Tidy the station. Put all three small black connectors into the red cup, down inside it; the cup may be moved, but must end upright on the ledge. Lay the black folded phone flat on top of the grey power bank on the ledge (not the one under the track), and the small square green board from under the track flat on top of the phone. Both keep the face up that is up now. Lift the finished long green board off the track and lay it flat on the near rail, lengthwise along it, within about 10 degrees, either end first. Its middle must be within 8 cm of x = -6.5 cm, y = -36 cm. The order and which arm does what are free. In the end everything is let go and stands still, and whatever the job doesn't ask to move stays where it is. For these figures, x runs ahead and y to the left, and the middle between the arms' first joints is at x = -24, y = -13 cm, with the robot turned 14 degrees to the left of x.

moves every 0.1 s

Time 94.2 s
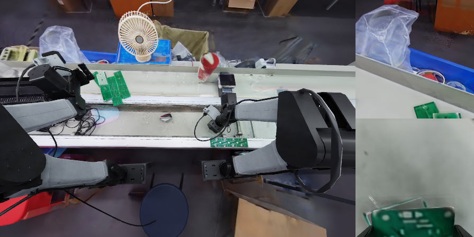C572 R558661294496600508573498568058 L392605340457526586589499545098

R501495497
R500495499
R500497500
hold
hold
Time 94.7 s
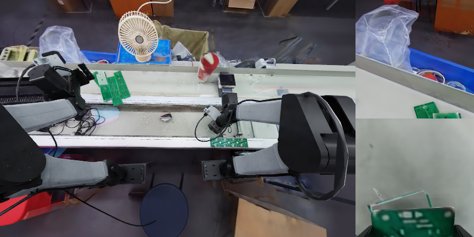C572 R559659293496600507573499569058 L392605340457526586589499545098

hold
R499500502
R499500502
R499500502
hold
R500500502
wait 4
R501484500
R502467498500501500500
R503453504500509500500
R505448508498516500500
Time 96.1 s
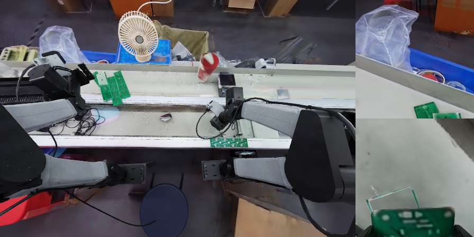C572 R559648298496599513575494566058 L392605340457526586589499545098

R507455511495522501500
R508461512492526501500
R509465516492527501500
R510467521492528501500
R511472523491529501500
